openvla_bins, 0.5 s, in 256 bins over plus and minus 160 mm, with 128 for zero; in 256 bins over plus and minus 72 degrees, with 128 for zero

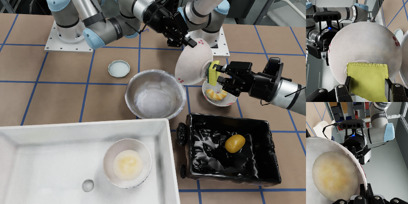R 117 -174 595, 71 65 -25, 4 -39 -92, 6. L 197 -93 624, -87 -34 34, 12 53 84, 47. Camera 798, 6 -50 -86

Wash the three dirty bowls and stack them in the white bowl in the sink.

131 124 130 125 118 115 0 121 143 119 127 124 124 21
